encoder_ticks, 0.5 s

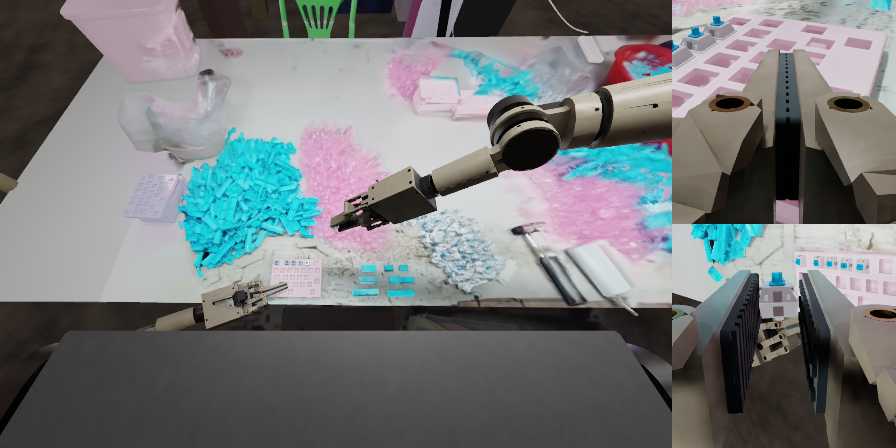R joints 5 77 157 91 -76 21 70, 368 -5 209, -1 72 -69, -12 -69 -72, 14. L joints 86 56 -30 -93 15 -19 -23, 269 148 24, 36 -91 -20, -93 -37 0, 0. Base. Head 0 66. Camera 172 2 640, 41 1 -91, 0 -100 -1
2104,2922,3835,3082,1179,2290,2849,14,3028,2690,1711,987,2219,1827,1791,0,0,0,2048,2048,2798

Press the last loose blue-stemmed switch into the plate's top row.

1970,2951,3815,2967,896,2101,2719,9,3028,2690,1711,987,2219,1827,1791,0,0,0,2048,2048,2798
